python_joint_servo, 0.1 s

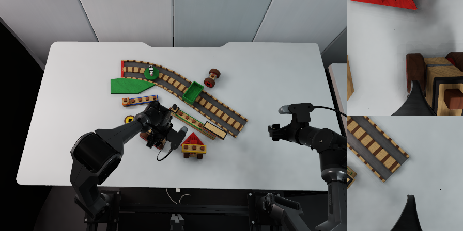R joints -16 64 -43 16 49 -32, 254 -322 202, 48 10 -87, 12 -99 -5, 67. L joints -39 108 -64 -7 49 90, 255 96 68, 1 1 -100, -85 53 -1, 53. Camera -5 37 954, 37 1 -93, 2 -100 0
right.servo_j([-0.278, 1.116, -0.744, 0.271, 0.850, -0.553])
right.gripper.move(0.067)
left.servo_j([-0.687, 1.894, -1.119, -0.126, 0.852, 1.566])
left.gripper.move(0.053)

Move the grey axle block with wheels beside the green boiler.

right.servo_j([-0.108, 1.443, -1.090, 0.089, 0.926, -0.161])
right.gripper.move(0.066)
left.servo_j([-0.683, 1.875, -1.130, -0.123, 0.893, 1.549])
left.gripper.move(0.054)
